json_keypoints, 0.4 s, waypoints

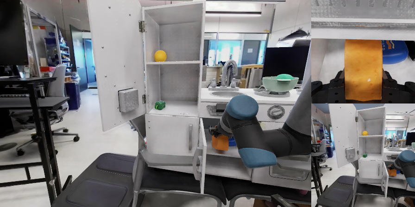R 715 -61 99, 64 -37 -67, -51 -86 -1, 37. Camera 212 401 415, 92 -29 -25, -30 -95 -3
{"arm": {"points": [638.7, -16.5, 179.8, 729.8, -36.5, 99.0, 700.8, -85.7, 98.6]}}

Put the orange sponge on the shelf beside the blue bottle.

{"arm": {"points": [647.6, -20.3, 156.9, 740.7, -54.2, 88.5, 732.0, -72.2, 88.5]}}
